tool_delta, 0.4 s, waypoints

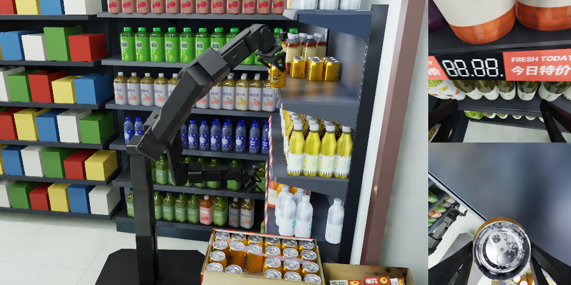R 251 227 1497, 48 83 29, 52 0 -85, 64. L 268 969 1923, 86 51 6, -3 17 -98, 99. Base. Camera 324, 0 34 94, 100 0 0

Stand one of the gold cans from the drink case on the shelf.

R516502524501497500459 L500498501500501500499 B500500500
